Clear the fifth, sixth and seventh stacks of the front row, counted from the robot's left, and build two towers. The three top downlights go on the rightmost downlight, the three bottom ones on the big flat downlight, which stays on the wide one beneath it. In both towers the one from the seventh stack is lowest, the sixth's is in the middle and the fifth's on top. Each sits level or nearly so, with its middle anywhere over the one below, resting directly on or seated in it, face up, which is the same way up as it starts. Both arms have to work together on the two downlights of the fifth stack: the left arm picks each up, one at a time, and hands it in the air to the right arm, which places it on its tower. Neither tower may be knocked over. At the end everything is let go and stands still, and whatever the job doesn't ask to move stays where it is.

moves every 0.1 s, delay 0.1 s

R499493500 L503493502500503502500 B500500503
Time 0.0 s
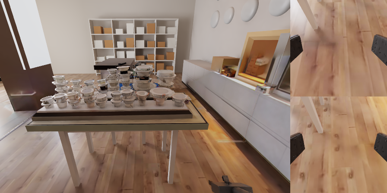C522 R608702396501567574600502498094e611661260 L390715377496568573600503502094e388664240 E500521

R499486501501500499500 L506488505501505503500
R497472502503499499500 L511473510502510507500
R494459503504499500500 L517461514503515510500
R492449504504499500500 L521451518504518512500
R492443504505499499500 L524445519505520514500
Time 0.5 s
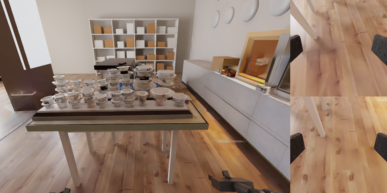C522 R606689397500565576600502499094e610661261 L396702382502565576598515484094e379662245 E500521

R491439505506499499500 L525441521506521515500
R490440504505499500500 L524441521507521515500
R490439504505499500500 L524440522508520515500
R490439505505499499500 L524441521507520515500
R490439505505499499500 L525440520508520515500e466466550
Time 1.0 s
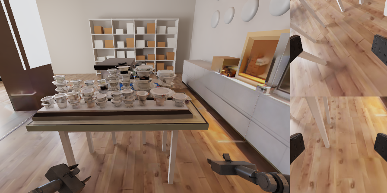C522 R600657399498558582600502501094e608658272 L410671392516558580577544453094e362653264 E500521

R490439505506499500500 L524439519509520514500
R490438505506499500500 L524438516509520515500
R490438505506499499500 L525437514509520516500
R490438505506499499500 L525438511510520516500
R490438504505499500500 L525436509511521515500
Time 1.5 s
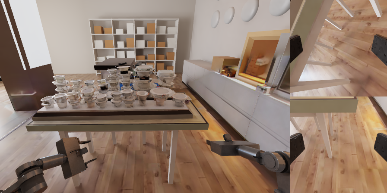C522 R594625401497549587600501503094e605650289 L425639400532551580539569440094e347632289 E500521

R490438504505499500500 L525437508511521515500e478439539
R490437505506499500500 L525436508512520515500
R490439505506499500500 L525437508513519514500
R489437504505499499500 L526435508513520514500
R490444504505499499500 L522442507512517512500
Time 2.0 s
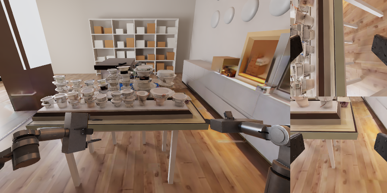C522 R588593403495542591600501505094e600635310 L440606403549546574494587450094e339604308 E500521

R492450504505499500500 L519448506511514510500
R496466503503500500500 L513464505508510507500
R498479502 L508478503505506504500e508495508
R500490501 L503490502502502502500e508505505
R501496500 L502497501
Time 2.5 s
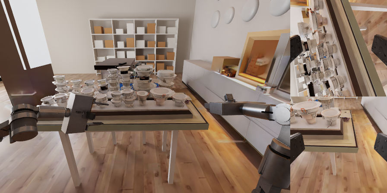C522 R584574404494536593600501506094e597621321 L446587406557542570473591467094e339587315 E500521

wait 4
B503504500
B507507500
B510510500
B513512500
B514513500
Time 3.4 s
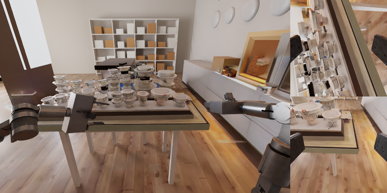C522 R584573404494536593600501506094e597621322 L446587406557543570473591467094e339588316 E500521

B514513500
B514513500
B514513500
B514513500
B514513500
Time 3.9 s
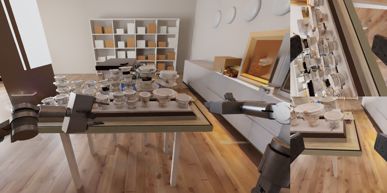C523 R583574405493536593600501507094e597621323 L446588406557543571473591467094e339589316 E500521

B513513500
B513513500
B513513500
B514513500
B514513500
